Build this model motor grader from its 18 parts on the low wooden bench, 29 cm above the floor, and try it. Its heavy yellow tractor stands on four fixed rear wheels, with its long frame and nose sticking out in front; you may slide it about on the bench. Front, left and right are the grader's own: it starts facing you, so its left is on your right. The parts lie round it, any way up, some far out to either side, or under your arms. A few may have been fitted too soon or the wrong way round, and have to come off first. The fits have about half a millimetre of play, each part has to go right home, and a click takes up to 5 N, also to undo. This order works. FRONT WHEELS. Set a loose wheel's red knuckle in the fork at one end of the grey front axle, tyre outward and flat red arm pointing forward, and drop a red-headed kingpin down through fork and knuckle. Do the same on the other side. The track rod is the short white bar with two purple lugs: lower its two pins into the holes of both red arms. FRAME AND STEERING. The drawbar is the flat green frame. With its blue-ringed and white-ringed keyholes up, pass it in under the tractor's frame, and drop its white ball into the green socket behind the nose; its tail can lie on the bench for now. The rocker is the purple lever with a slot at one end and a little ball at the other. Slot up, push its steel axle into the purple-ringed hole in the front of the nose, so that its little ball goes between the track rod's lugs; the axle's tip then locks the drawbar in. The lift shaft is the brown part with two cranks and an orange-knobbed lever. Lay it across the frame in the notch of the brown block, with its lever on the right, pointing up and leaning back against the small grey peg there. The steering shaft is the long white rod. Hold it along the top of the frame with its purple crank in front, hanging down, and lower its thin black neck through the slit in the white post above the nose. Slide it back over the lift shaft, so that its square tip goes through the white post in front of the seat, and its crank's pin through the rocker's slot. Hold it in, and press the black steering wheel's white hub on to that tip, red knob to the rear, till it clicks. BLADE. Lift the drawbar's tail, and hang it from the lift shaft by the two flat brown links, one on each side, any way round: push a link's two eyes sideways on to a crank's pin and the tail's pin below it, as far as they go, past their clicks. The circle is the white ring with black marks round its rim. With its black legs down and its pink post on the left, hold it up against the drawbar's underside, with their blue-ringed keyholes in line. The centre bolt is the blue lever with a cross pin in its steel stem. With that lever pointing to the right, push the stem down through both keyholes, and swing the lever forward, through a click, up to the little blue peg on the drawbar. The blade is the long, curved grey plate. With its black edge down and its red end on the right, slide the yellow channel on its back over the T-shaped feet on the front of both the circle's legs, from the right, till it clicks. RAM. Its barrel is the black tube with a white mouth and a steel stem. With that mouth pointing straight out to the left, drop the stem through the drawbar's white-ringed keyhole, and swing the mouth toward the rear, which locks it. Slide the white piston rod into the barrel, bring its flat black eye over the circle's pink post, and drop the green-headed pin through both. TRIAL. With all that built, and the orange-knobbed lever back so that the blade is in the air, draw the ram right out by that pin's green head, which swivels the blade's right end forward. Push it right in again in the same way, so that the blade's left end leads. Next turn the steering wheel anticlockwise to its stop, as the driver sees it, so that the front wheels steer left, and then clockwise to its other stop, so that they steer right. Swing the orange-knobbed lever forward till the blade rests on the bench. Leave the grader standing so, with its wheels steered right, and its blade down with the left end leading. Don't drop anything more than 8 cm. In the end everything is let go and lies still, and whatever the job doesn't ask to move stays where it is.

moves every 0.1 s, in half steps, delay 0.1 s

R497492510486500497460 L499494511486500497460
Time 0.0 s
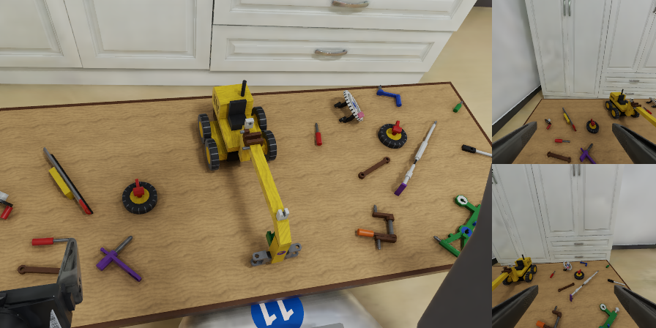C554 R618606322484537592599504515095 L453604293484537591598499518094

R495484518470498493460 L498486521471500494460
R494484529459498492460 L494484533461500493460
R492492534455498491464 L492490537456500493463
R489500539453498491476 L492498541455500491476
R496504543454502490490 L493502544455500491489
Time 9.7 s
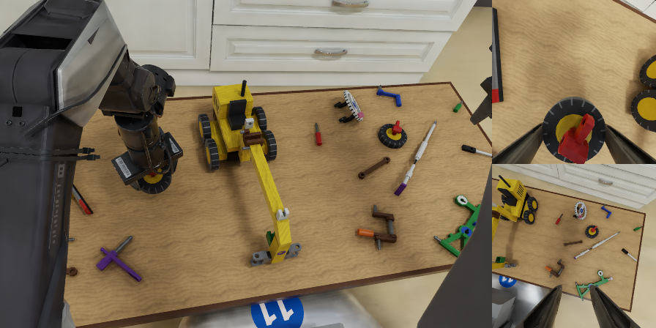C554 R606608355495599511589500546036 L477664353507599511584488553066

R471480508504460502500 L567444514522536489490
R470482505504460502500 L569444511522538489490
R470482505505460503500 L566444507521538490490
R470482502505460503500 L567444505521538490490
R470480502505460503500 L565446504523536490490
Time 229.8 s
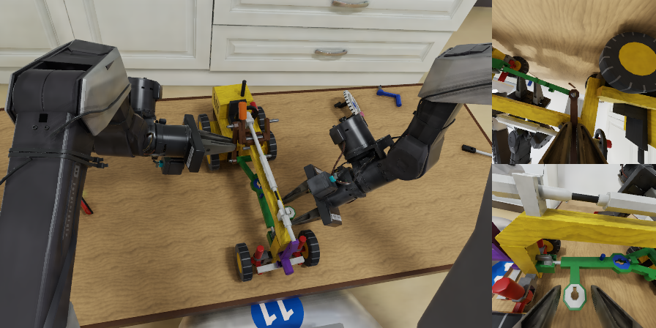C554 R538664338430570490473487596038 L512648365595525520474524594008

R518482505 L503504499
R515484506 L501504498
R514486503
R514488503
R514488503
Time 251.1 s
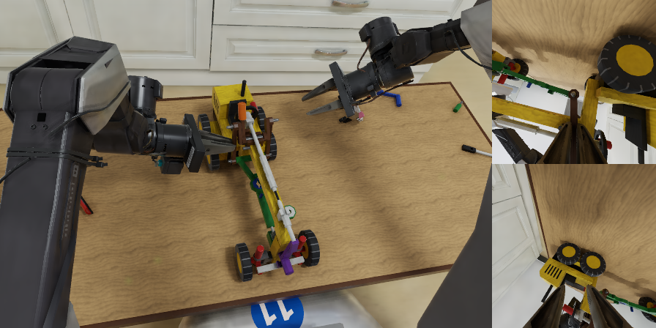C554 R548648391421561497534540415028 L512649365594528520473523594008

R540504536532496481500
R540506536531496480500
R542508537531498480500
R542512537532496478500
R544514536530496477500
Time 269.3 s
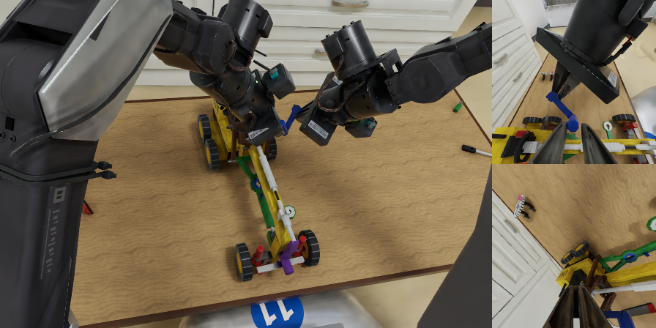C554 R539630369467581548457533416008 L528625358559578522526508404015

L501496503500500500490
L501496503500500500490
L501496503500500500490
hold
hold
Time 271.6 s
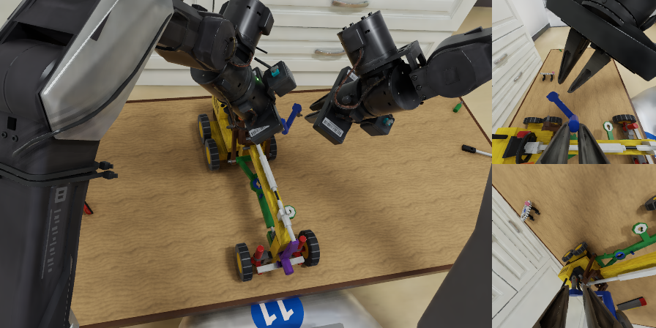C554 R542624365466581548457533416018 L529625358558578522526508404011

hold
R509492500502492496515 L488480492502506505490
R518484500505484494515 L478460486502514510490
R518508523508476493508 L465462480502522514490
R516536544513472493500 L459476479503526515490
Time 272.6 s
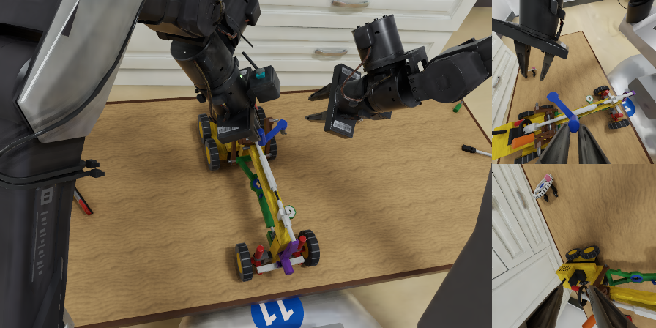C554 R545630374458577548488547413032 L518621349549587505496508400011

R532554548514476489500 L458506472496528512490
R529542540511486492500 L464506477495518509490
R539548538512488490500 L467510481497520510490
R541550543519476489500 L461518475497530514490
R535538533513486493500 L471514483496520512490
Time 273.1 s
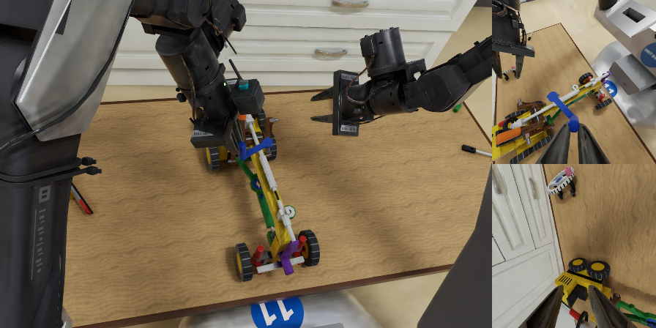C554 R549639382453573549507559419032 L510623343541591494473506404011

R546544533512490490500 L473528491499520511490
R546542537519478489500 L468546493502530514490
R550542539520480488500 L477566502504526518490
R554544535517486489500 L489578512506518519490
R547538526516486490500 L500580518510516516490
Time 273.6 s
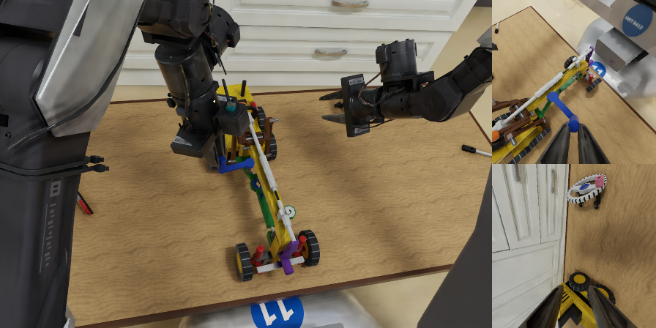C554 R557647390450569552526570433032 L504631342528596491453505412011

R550536526517486489500 L520570522509514514490
R554536526520484488500 L539562525507512513490
R547530522515488492500 L541548521504512509490
R554532521517488489500 L539530511502506505490
R561532522523482485500 L536514505
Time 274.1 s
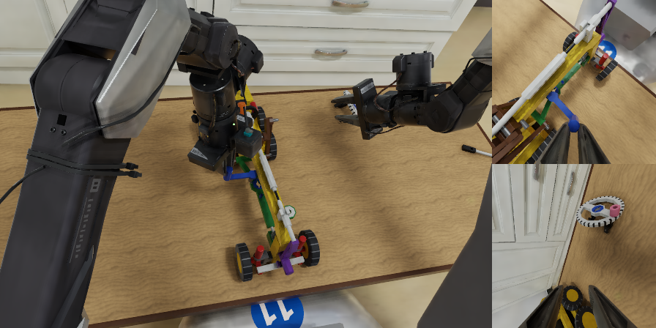C554 R566652396447563556540577451032 L509645348517598495445505417011

R570534522526480484500 L524504501
R575536520524482483500 L510502498
R575534516525484481500
R574530513527486482500
R553522507514492489500
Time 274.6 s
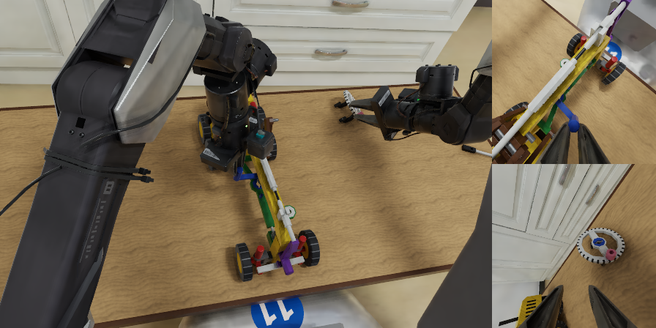C554 R579657400443556560558579481032 L513646349517599496444506417011

R547522504512494490500
R541516503515490488500
R541516503514490489500
R533514501508496493500
R525514508508498493500
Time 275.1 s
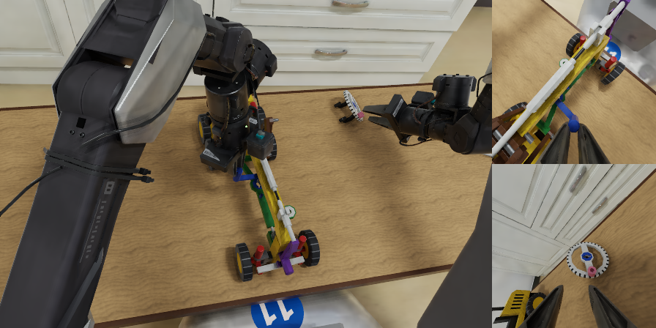C554 R588660401442553562565576496032 L513646349516599495444505417011

R515514510510496494500
R512516511509494496500
R514516512509494496500
R514514512508496493500
R514512512508496493500
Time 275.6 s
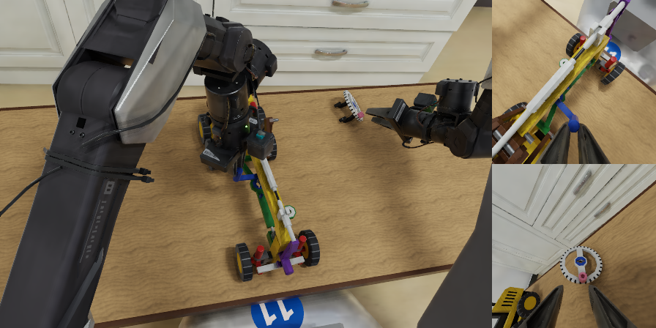C554 R591663403442551564569572505032 L513646349516599495444505417011

R511510510506498496500
R508506506
R505504503
R504502502
R504502502
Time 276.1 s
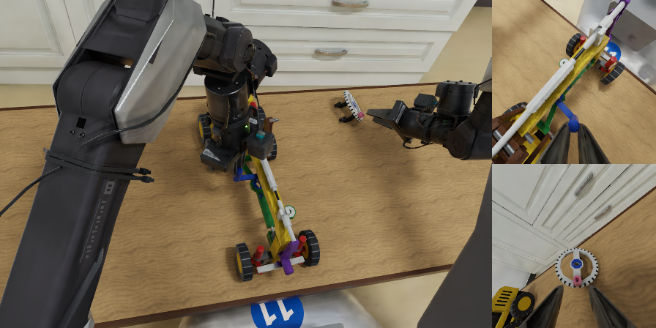C554 R592664404443550564571570508032 L513646349516599495444505417011

R504500502
hold
hold
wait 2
R491508509
R486512515
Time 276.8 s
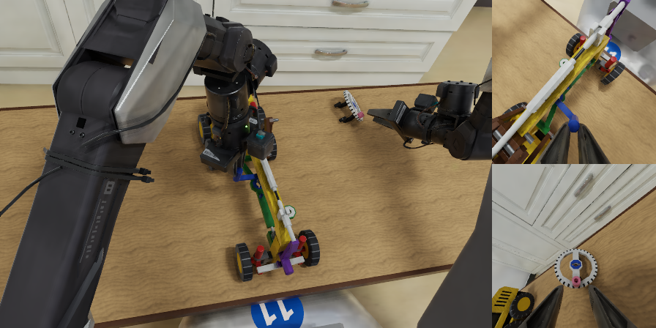C554 R593664405443550565571570508032 L513646349516599495444505417011

R482516513
R480518508
R485514503
R487510504
R487510507
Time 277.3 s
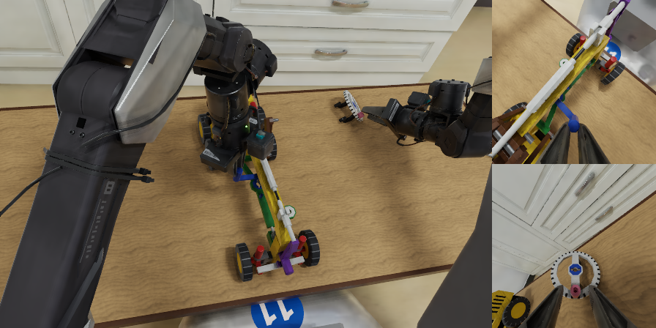C554 R591667408443550566571570509032 L513646349516599495444505417011

R486510509
R486510506
R490510502
R491506500
R494504499497500501468
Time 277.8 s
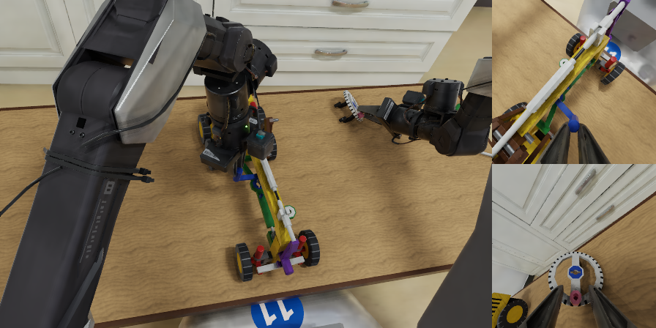C554 R589668410443550566571570509032 L513646349516599495444505417011

R495502497497500501468
R496502498497500501481
R496502498497500501488
R496502498498500499488
R496502498500500500488
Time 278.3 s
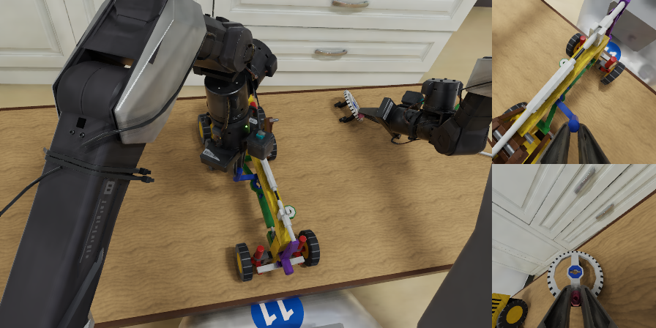C554 R589668410443550565571570508013 L513646349516599495444505417011

hold
hold
hold
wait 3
R489468499501494498490
R476436499501488498490
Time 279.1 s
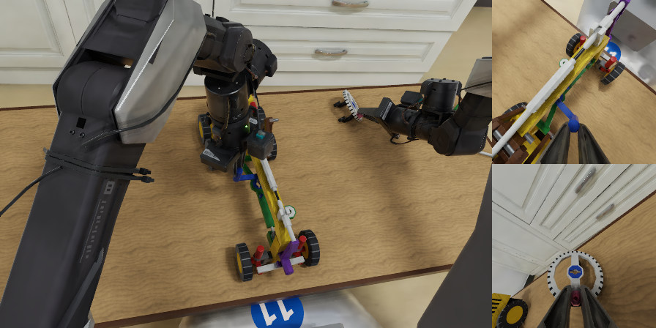C554 R588668410443550565571570508013 L513646349516599495444505417011

R445404503508476497490
R422380512517468497490
R409378507519462498490
R406380499520460501490
R410382487520460501490
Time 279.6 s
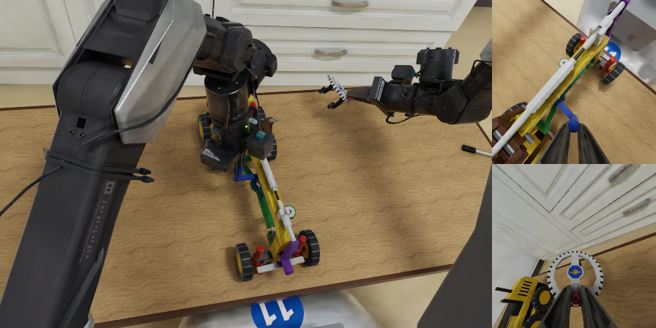C554 R574651408431551552569567527013 L513646349516599495444505417011

R413382480520462501490
R422386471521462499490
R431392464522462500490
R452420453522464496490
R468446448524468492490
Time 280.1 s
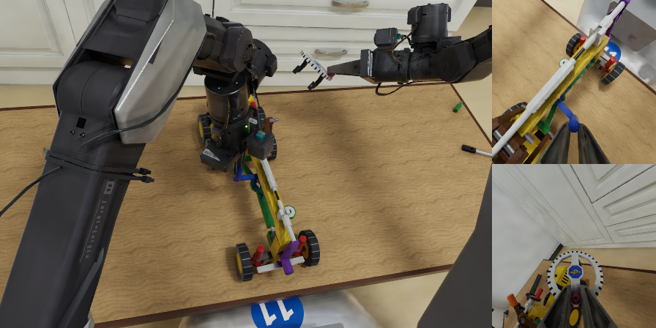C554 R557630401418547533557559557013 L513646349516599495444505417011

R498492452523476487490
R518526455522484484490
R526538466516490486490
R533546472511496488490
R539552477509498487490
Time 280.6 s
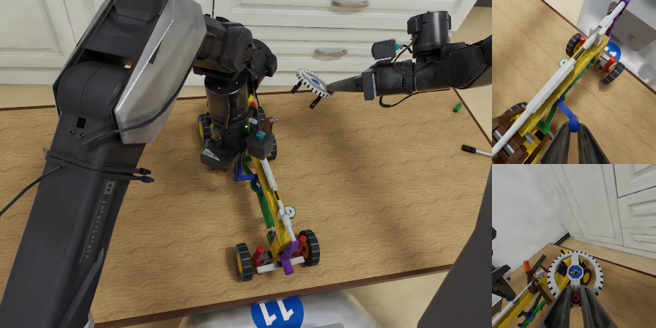C554 R557633390418551527550542576013 L513646349516599495444505417011

R544562475508498484490
R534548482505500489490
R532546476506498488490
R533550470511492483490
R537558463511492483490
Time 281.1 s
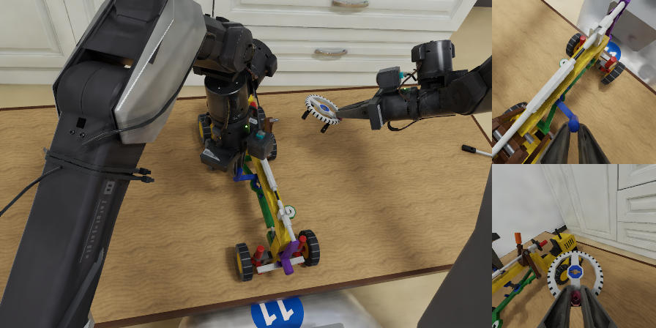C554 R564645384423558528551529581013 L513646349516599495444505417011

R528540476505496489490
R517540466508488488490
R510544458515476483490
R507534465508482488490
R493528470507480490490
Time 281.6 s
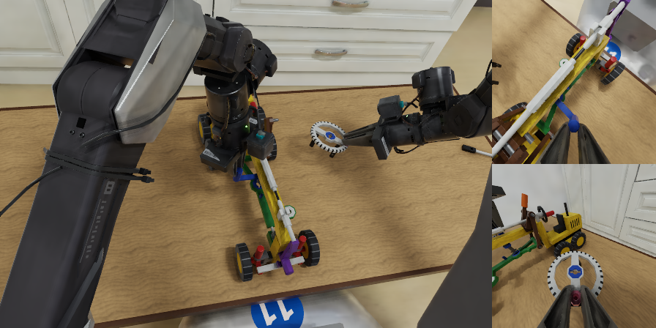C554 R569655376428564525544515589013 L513646349516599495444505417011

R483526471513472489490
R470522467514466491490
R461520466512462495490
R452510471513462497490
R447506473512462499490
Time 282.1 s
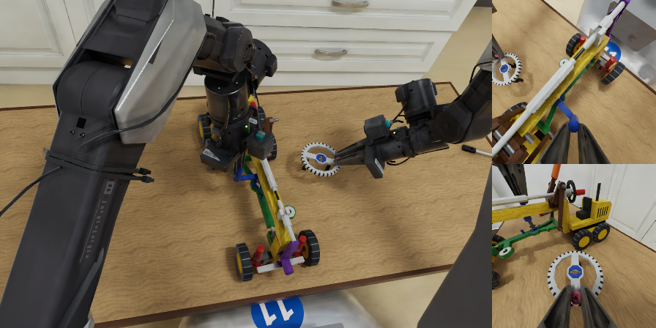C554 R564661368428568513520502598013 L513646349516599495444505417011

R440502472512460499490
R436502472513460500490
R429500468513464502490
R425500466511466501490
R437498470508474502490
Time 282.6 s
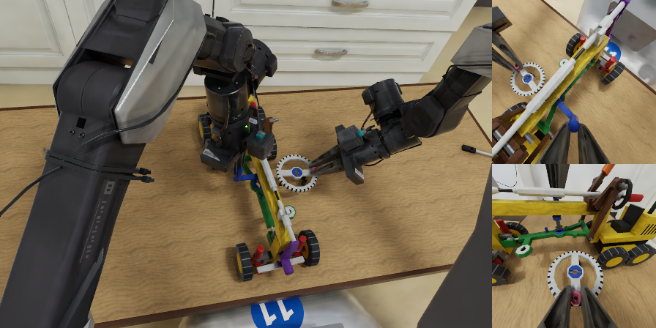C554 R550662361427568497488492599013 L513646349516599495444505417011

R443496475505482503490
R448498478504488502490
R451496482504490502490
R459496483504492502490
R468496488502494501490
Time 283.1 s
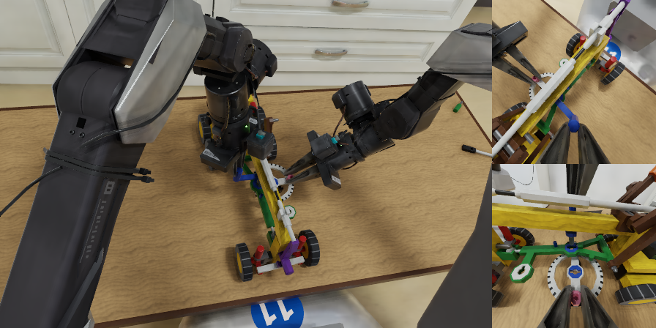C554 R538662356427568491476488596013 L513646349516599495444505417011

R480498492
R482496495
R484496496
R483496498504498502490
R483496498
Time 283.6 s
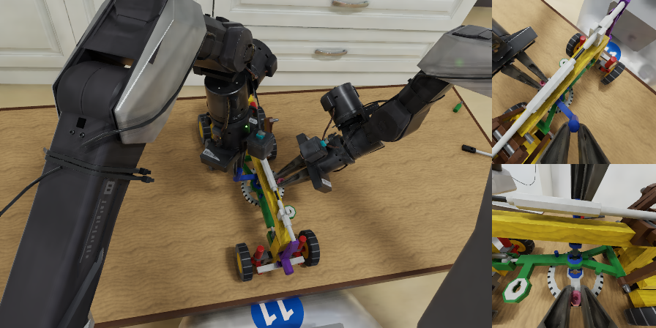C554 R534662354428568489474488596013 L513646349516599495444505417011

R483496498
R483494498
R488496501
R494496504
R498496504
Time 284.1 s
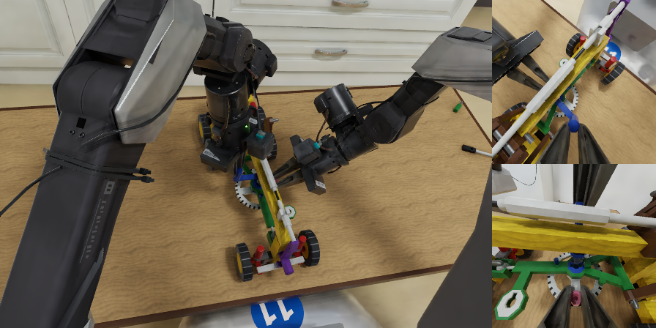C554 R531662353428568489473487595013 L513646349516599495444505417011

R498496504
R498496504
R498496504
R498496504
hold
R499492502 L500502500501500498490
R502488501501500498490 L497504501501500494490
R502482501500500496490 L496506503501500494490
R500486500 L494504504
R497490501 L494500504
R499496502 L496500503
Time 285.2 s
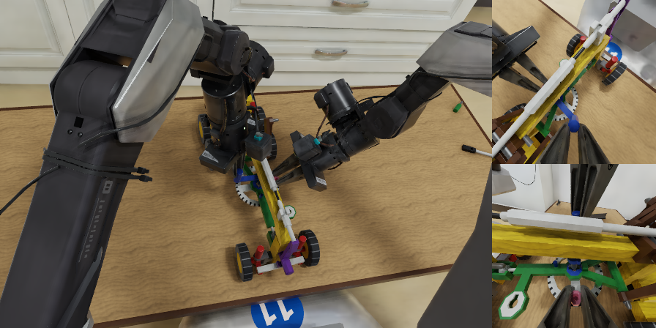C554 R531660353429569489473487595013 L513647349518598496444507417011

hold
hold
hold
hold
hold
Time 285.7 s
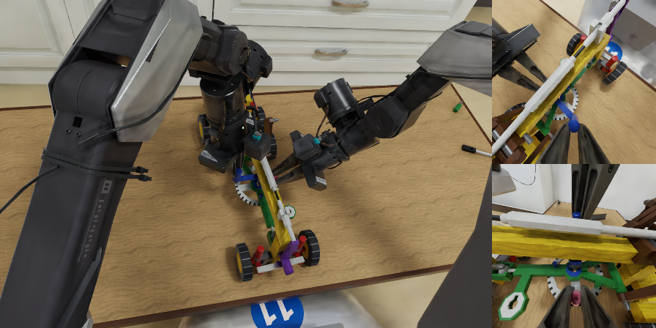C554 R531660354429569489473487595013 L512647349519598496444507417011

hold
hold
R501500498
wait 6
R502500496
hold
hold
hold
hold
L500506500
L501512498
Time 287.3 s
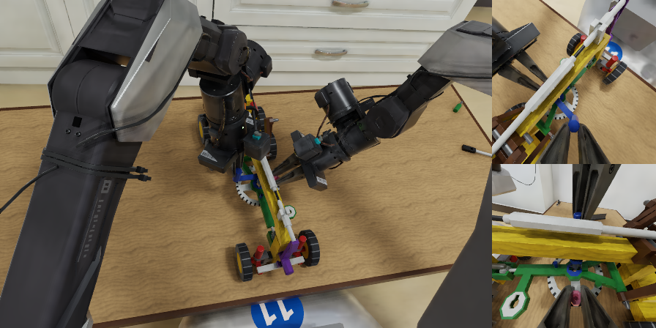C554 R531659353429570490473487595013 L512647349519598496444507417011

L499512497
L498512499
L498512499
L500516500
L499516502
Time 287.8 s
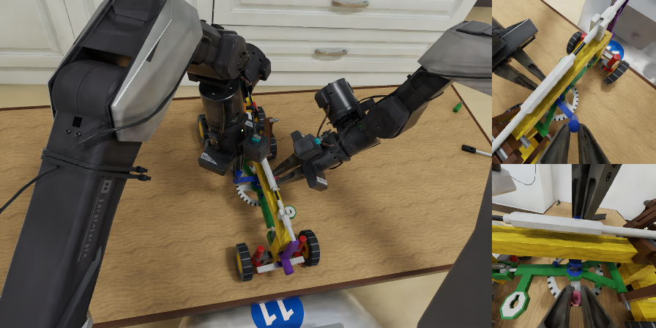C554 R531660353429570490473487595013 L513649349520598496444508417011

L497512501
L497508501
L500504500
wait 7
L499506502
R499498502 L499512502
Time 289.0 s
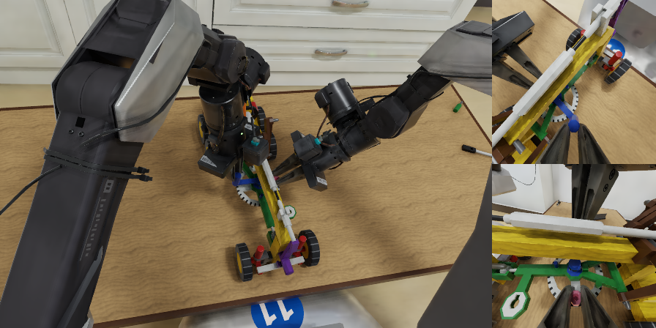C554 R531660353429570489473487595013 L512650349519598496444508417011

L497516501
R500498500501500498490 L497516501
L497510501
L499504502
hold
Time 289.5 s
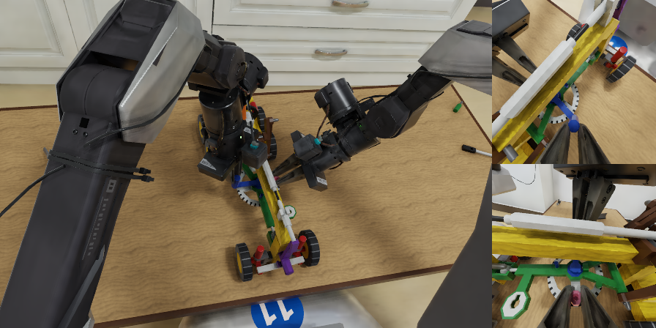C554 R531659353429570490473487595013 L512653349519598496444508417011

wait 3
L502500492500488500490
L505498487502474496490
L506496485504466497490
L505496487504466497490
L505498487504466497490
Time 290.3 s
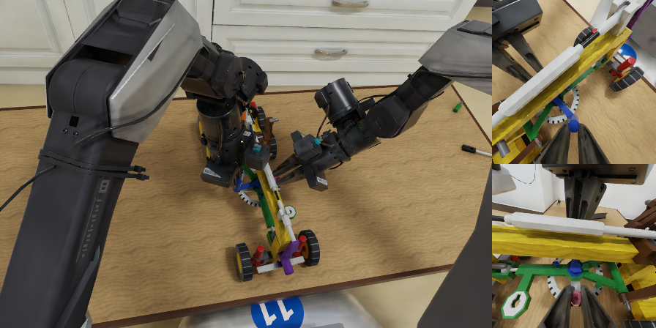C554 R532659353430570490473487595013 L513653347522598500461508408011

L507498486505466496490
L507498486505466496490
L509498487504466497490
L508498488504466497490
L510498489504466497490
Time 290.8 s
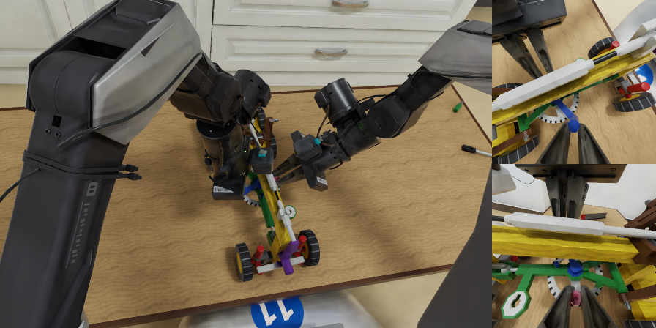C554 R532659353430570490473487595013 L515654344524597508491510401011

L510498489505466496490
L512498490505466496490
L512498490504466497490
L514498491504466497490
L515498492504466497490
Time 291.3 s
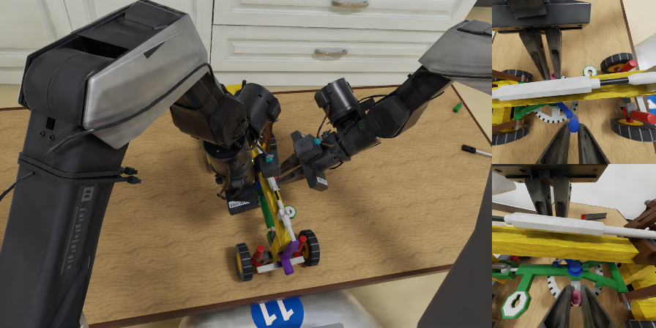C554 R532659353430570490473487595013 L517654341524596517522511403011

L515498492504466497490
L515500492504466497490
L515502492504468497490
L511502497503482499490
L511502497503482499490
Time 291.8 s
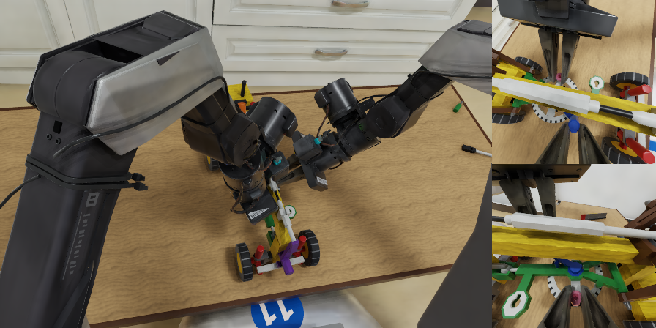C554 R532659353430570490473487595013 L520654339520595524549512414011

L513502496502472496490
L511502497503480499490
L506500496503490499490
L505500498501492498490
L502498501500500500490
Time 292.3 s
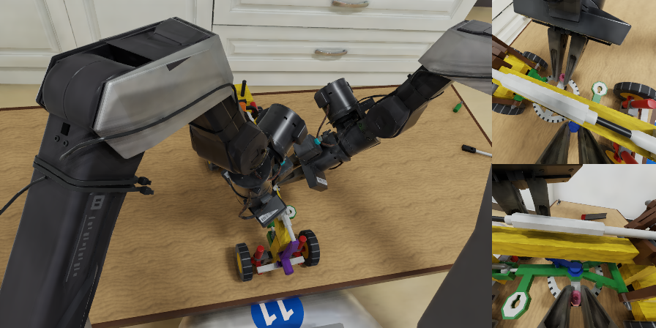C554 R532659353430570490473487595013 L522655338518594528562512422011

L496498503500508500490
L497498501500508500490
hold
hold
hold
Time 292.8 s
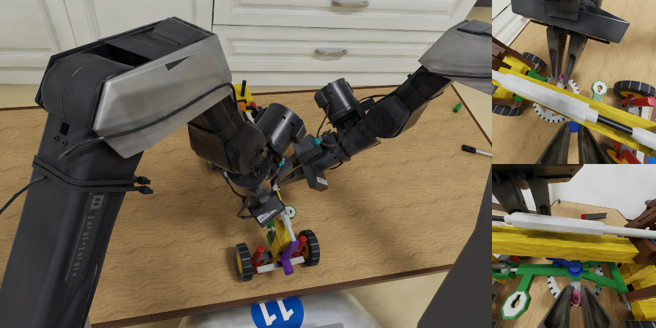C554 R532659353430570490473487595013 L522655339518594528559512420011

hold
L500498500500500500514
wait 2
L500500500500500500492
L500498500500500500491
L500500500500500500494
